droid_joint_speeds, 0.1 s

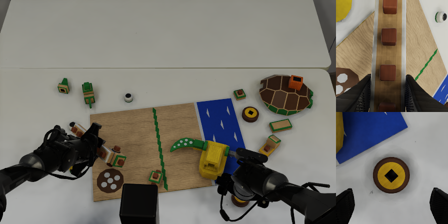R joints 35 85 -37 -17 41 64, 222 -204 72, 25 -8 -97, -29 -96 1, 77. L joints -21 81 -36 1 11 -85, 317 191 112, 57 -22 -79, 70 -37 61, 31. Camera -239 -34 1082, 58 3 -82, 6 -100 0

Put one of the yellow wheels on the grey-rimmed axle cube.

[-0.10, 0.27, 0.10, -0.11, -0.31, 0.11, 0.22, 0.00, 0.00, 0.00, 0.00, 0.00, 0.00, 1.00]
